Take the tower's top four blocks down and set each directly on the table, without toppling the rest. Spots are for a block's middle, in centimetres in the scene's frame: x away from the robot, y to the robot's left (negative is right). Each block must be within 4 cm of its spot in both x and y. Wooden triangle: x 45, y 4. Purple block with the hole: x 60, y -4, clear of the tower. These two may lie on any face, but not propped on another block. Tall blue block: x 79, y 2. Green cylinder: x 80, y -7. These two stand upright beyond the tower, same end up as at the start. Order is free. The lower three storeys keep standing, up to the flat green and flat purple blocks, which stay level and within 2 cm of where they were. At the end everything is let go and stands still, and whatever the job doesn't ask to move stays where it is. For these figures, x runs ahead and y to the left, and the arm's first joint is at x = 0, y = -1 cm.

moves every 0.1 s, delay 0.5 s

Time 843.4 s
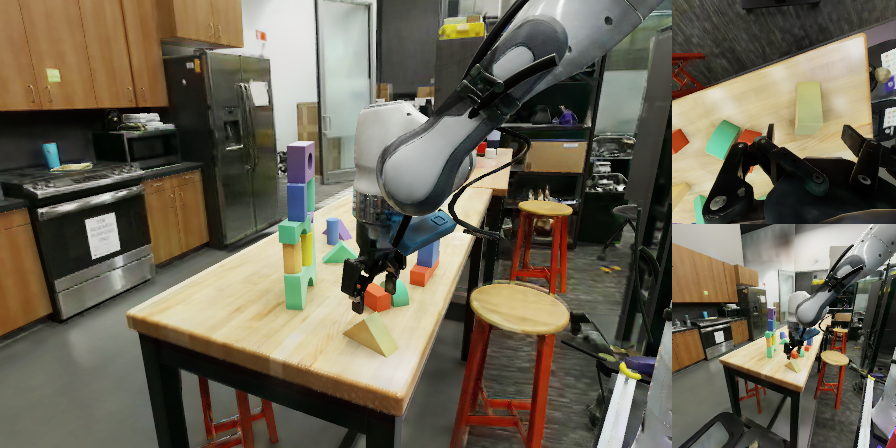C517 R515584414497600508432503427087e602463353

R466436538501486508500
R466436538501485508500
R464436538501485508500
R462439541500484508500
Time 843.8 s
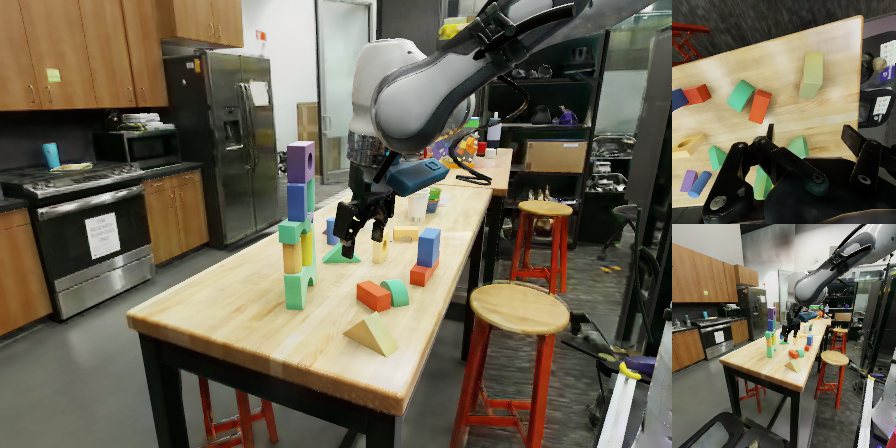C517 R509563424490599513440504420087e608462349

R459442544499482508500
R456446548498480507500
R454449552497478507500
R453456553497477506500
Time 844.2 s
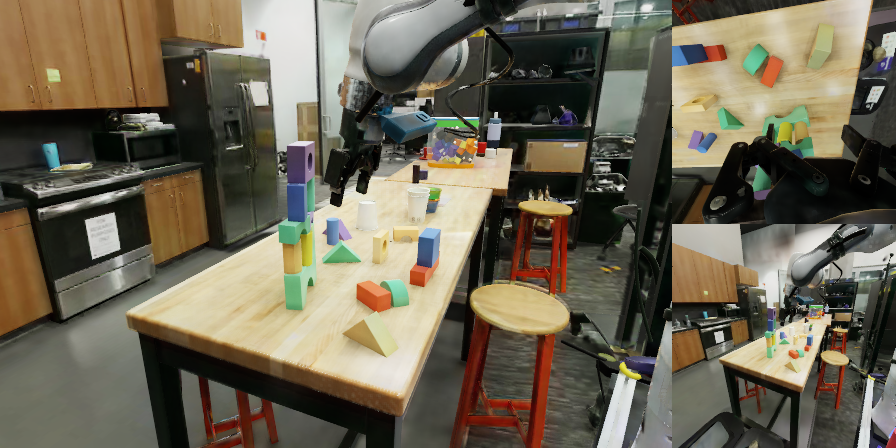C517 R503542434481597517449505414087e608462351

R452463553496476505500
R460478540497481504500
R467491527497487503500
R474500516498492503500
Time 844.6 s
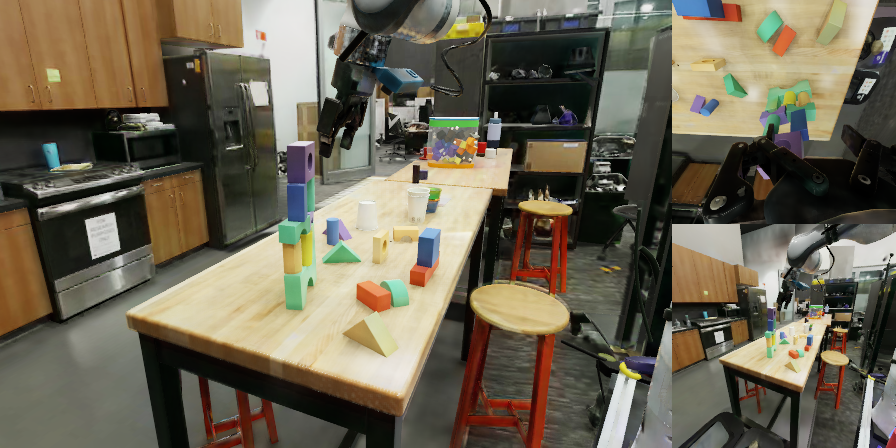C517 R496523445473595515462504408087e603463356

R480502508498494503500
R484502505498494503500
R485501503498495503500
R488502504499496502500
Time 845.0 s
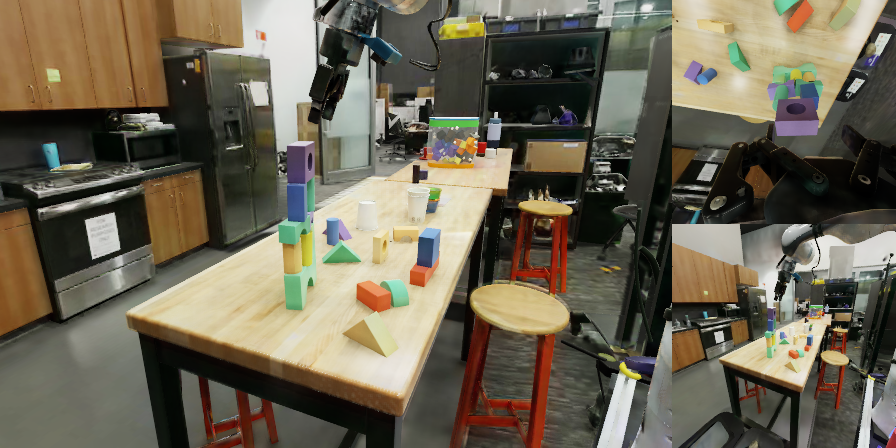C517 R489514456469595509476502403087e595465365

R491503504
R495503502
R498501501
hold
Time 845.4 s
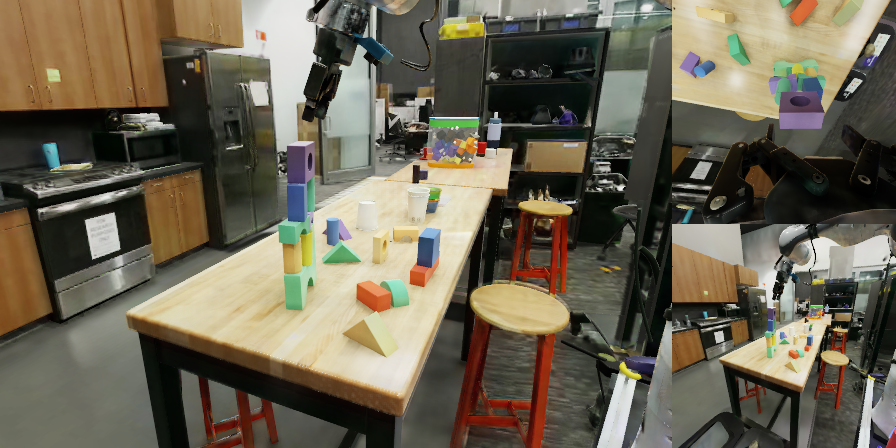C517 R486513457468594507479500402087e592466368

R502498499
R502499498
R502500498
R502500498
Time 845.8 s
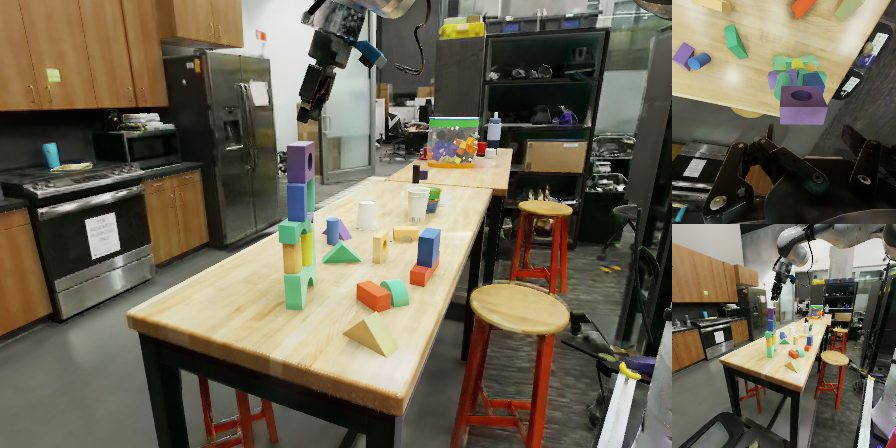C517 R484515458467594506482500402087e590467370

R502500498
R502500498
R502500498
R502500498
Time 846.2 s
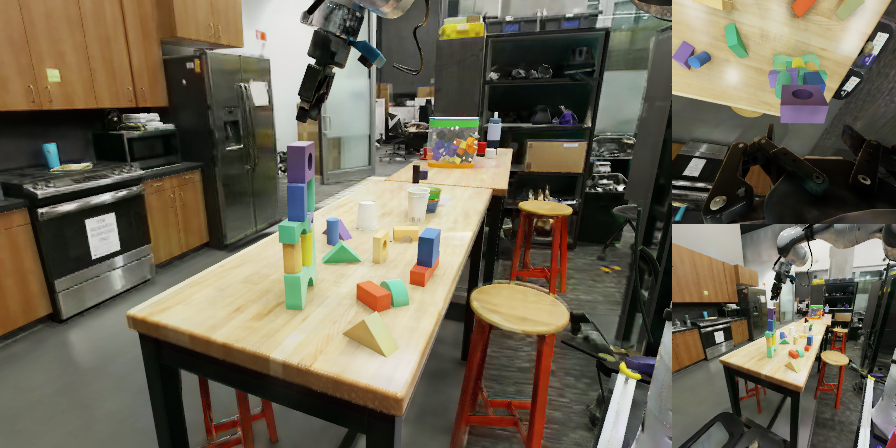C517 R484514459466594506482500402087e590467370

R499510500
R497521501
R495529501
R493531503
R492529504
R492522504
R492518504
R492515504
R492514504
R492514504
